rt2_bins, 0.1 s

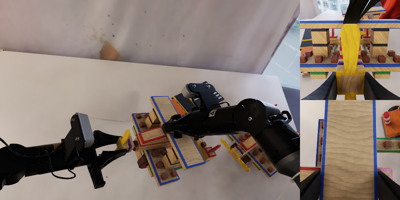R 280 -71 265, 27 58 -77, 45 -78 -43, 63. L 202 68 268, 47 -78 -43, -86 -50 -3, 31. Camera 2 -36 733, 60 8 -79, 13 -99 0

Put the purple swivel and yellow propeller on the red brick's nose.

0 128 128 128 128 128 128 197 128 129 127 127 128 128 255
